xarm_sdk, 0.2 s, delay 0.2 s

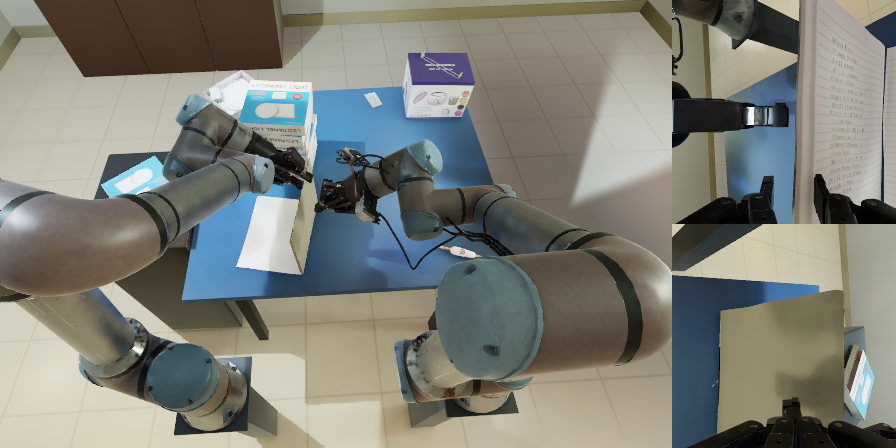R 389 38 186, 12 73 -67, 12 66 74, 0. L 457 75 207, -13 -73 -67, 11 66 -75, 35. Camera -161 21 974, 53 -2 -85, -6 -100 -1
right.set_servo_cartesian([388.8, 38.3, 186.0, 131.9, -0.2, 170.1])
right.set_gripper_position(0)
left.set_servo_cartesian([457.2, 75.3, 206.9, -131.7, -0.2, 170.0])
left.set_gripper_position(340)

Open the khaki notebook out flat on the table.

right.set_servo_cartesian([388.5, 34.3, 184.9, 131.9, -0.2, 170.1])
left.set_servo_cartesian([454.8, 61.4, 205.5, -131.9, -0.2, 170.0])
left.set_gripper_position(338)
